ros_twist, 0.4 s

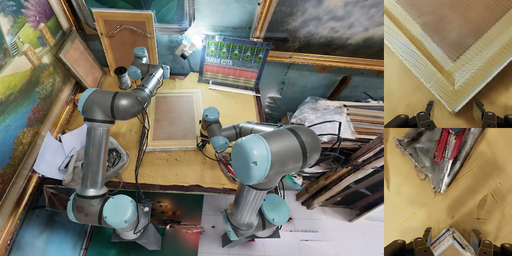R 390 -60 27, 2 2 -100, -75 66 0, 60. L 820 301 34, -1 -1 -100, -75 67 0, 60. Camera -198 49 1053, 57 -3 -82, -2 -100 2

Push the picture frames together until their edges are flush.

right_twist: {linear: {x: 0.023, y: 0.011, z: -0.005}, angular: {x: 0.00, y: 0.00, z: 0.00}}
right_gripper: {position: 0.060}
left_twist: {linear: {x: -0.011, y: -0.011, z: -0.008}, angular: {x: 0.00, y: 0.00, z: 0.00}}
left_gripper: {position: 0.060}
